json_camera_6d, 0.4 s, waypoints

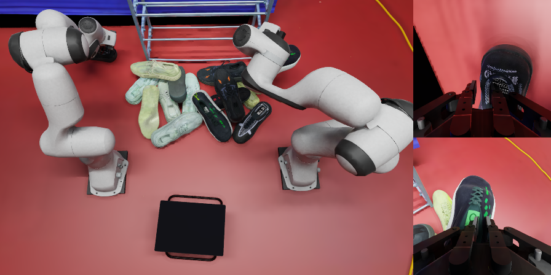R 289 -323 1123, 56 -3 83, 73 49 -47, 11. L -545 -492 1465, -16 -8 98, -17 98 5, 20. Camera 1293, 1 -32 -95
{"right": {"position": [0.289, -0.323, 1.123], "rotation": [0.392, -0.873, -0.289, 0.734, 0.486, -0.475], "gripper": 0.011}, "left": {"position": [-0.545, -0.492, 1.465], "rotation": [0.972, 0.158, 0.173, -0.169, 0.984, 0.054], "gripper": 0.020}}

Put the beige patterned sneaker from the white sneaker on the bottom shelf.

{"right": {"position": [0.290, -0.322, 1.122], "rotation": [0.392, -0.873, -0.289, 0.733, 0.487, -0.475], "gripper": 0.000}, "left": {"position": [-0.534, -0.483, 1.398], "rotation": [0.972, 0.159, 0.175, -0.170, 0.984, 0.048], "gripper": 0.020}}
